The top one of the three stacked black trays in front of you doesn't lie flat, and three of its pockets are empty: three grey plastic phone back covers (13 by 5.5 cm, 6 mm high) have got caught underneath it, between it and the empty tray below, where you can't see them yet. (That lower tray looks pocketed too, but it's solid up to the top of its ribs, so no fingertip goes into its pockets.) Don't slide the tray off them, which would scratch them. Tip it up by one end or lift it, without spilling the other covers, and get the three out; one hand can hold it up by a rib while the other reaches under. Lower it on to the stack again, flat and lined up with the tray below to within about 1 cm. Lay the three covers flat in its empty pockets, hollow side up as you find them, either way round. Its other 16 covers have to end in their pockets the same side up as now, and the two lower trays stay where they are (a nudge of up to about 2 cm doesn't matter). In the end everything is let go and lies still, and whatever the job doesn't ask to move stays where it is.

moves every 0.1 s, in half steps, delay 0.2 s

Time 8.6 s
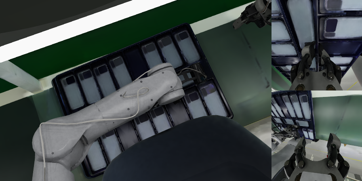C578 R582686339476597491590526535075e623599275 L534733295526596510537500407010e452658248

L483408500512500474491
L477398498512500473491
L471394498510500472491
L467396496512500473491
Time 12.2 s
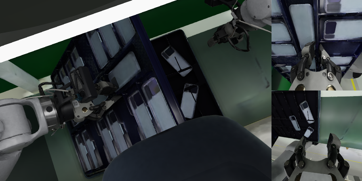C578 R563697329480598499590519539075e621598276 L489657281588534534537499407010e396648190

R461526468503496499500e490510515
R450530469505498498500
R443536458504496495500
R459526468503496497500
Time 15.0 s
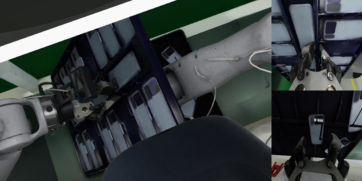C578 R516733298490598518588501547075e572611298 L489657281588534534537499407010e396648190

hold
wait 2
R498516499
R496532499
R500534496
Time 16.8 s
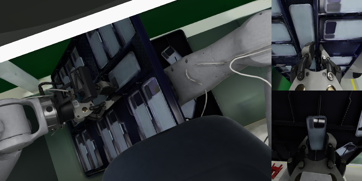C578 R515741297490598518588500547052e567615298 L489657281588534534537499407010e396648190

R561478518500504500490
R573490516
R573492516500504500490
R573496516
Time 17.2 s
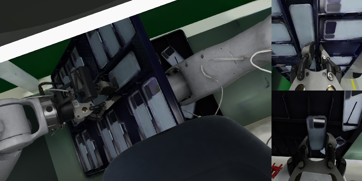C578 R526734300490598519589500546052e576607297 L489657281588534534537499407010e396648190

R575498515500506500490
R574498514500506500490
R573498516
R573500516500504500490
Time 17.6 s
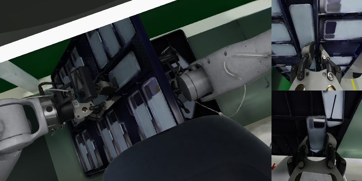C578 R540734303491598519590500544052e586604295 L489657281588534534537499407010e396648190

R575500517
R575498515498506499490e558492481
R575498515498506499490e557492478
R571498516
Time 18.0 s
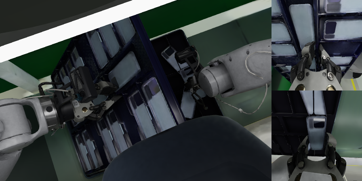C578 R553734306491598519590500543052e594601292 L489657281588534534537499407010e396648190

R573498516500504500490
R574498519501506498490
R574498519
R574498519500504500490e543496475
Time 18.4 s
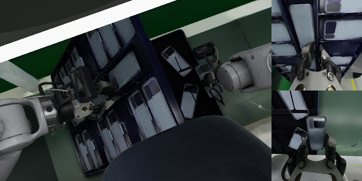C578 R569734309492598519592500540052e604599288 L489657281588534534537499407010e396648190

R574500519e544498474
R570512519502506501490
R568522519
R561526514500504500490
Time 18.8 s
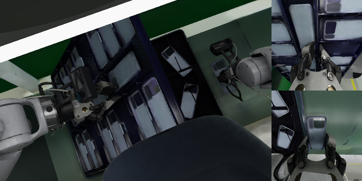C578 R584734313492598519592500538052e611599284 L489657281588534534537499407010e396648190

R538518506
R516526502
R504534500
R503534497
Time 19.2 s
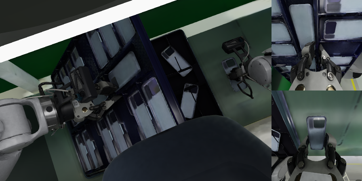C578 R592739315492598520593500537052e613602284 L489657281588534534537499407010e396648190

R503528499
R502524501e511524504
R503520499e510522502
R501516498
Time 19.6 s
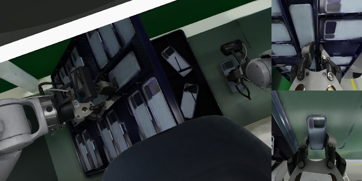C578 R592744315492598520593500537052e614606286 L489657281588534534537499407010e396648190

R500514500
R500514500
R502516501
R502510501
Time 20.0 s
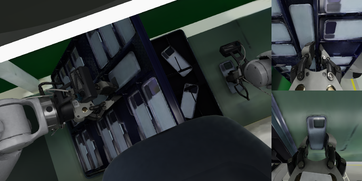C578 R592747314492598520593500537052e615610287 L489657281588534534537499407010e396648190

hold
hold
hold
hold
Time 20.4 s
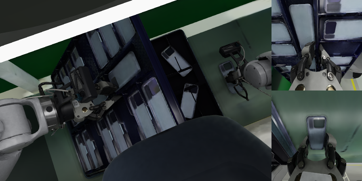C578 R592749314492598520593500537052e615611287 L489657281588534534537499407010e396648190

R500500500500500500514
R500500500500500500513
R500500500500500500510
hold
hold
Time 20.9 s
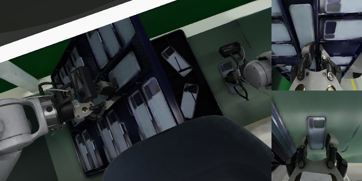C578 R592749314492598520593500537063e615611287 L489657281588534534537499407010e396648190

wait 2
R500470500
R500442500
R476422491502508501500
R454416481502518501500
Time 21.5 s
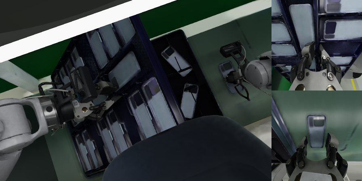C578 R593744314492598519593500537063e615607285 L489657281588534534537499407010e396648190

R436446470499520502500
R433478469502522501500e521512491
R429494461499522502500e526536499
R450498469499512504500
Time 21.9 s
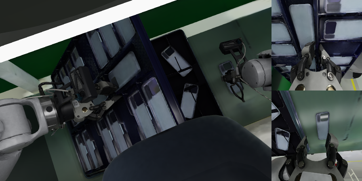C578 R585733310496598521597499524063e616600281 L489657281588534534537499407010e396648190

R452498474499512504505
R446500467499520502505
R431500457499522502500
R456500469497514501500
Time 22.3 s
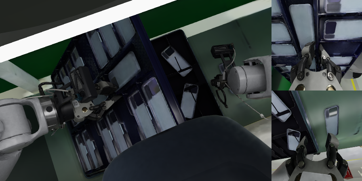C578 R573732304499598522600499509067e619606282 L489657281588534534537499407010e396648190

R454500468497512503500
R448498468500520500500e460518534
R438500460497518501500e442510542
R457500471498508499500
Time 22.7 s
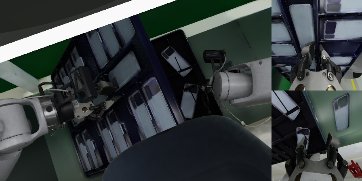C578 R563732298501598522600500494068e617613286 L489657281588534534537499407010e396648190

R465506479498508499500
R469510480500510500500e450502526
R472510483500508500500e449498524
R481506487
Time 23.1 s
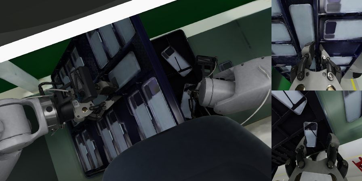C578 R555733294502598521599501485068e609615292 L489657281588534534537499407010e396648190

R483506489500504500500
R485506490
R486504491500504500500
R488504493
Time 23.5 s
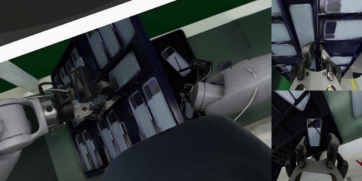C578 R552734292504598521598500483068e603615295 L489657281588534534537499407010e396648190

R488504491500504500500e476500508
R490504492e478500507
R495502496
hold
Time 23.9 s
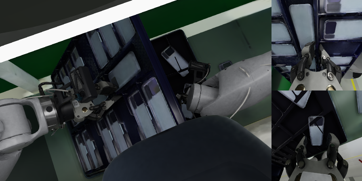C578 R549734290504598521598500479068e599616296 L489657281588534534537499407010e396648190

hold
hold
R500516500498502499500
R501532498
R501532496
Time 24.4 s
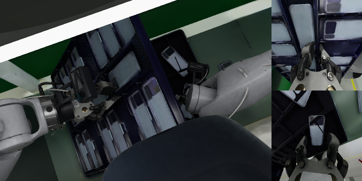C578 R549735290504598521598500479068e598616296 L489657281588534534537499407010e396648190

R501526496
R501518498
R501514498
R501508498500500500470
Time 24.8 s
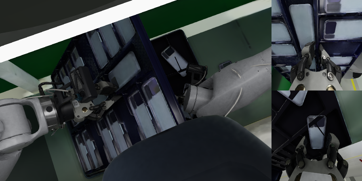C578 R549740290504598520598500479068e596620298 L489657281588534534537499407010e396648190

R500502500500500500470e489494502
R500500500500500500480e489492502
R502500501501500498486
R502500501501500498486
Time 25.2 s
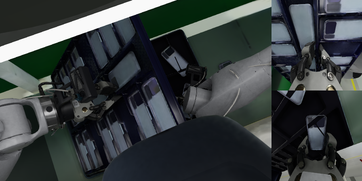C578 R549742289504598520598500478053e594621298 L489657281588534534537499407010e396648190

R500500500500500500486
R509472505500498500490
R518444509500496500490
R538454525502490501490
